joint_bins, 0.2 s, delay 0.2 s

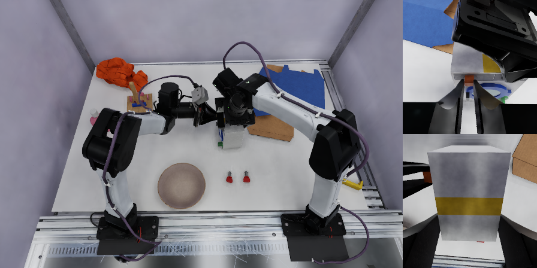R joints 39 109 96 -61 11 32, 319 -57 127, 34 4 -94, 10 -99 0, 70. L joints -22 111 58 33 60 17, 365 0 126, 10 -98 -15, -99 -11 1, 12. Camera -137 47 855, 50 1 -86, -1 -100 -2

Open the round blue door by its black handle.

128 128 128 128 128 128 86 127 128 128 128 128 127 79
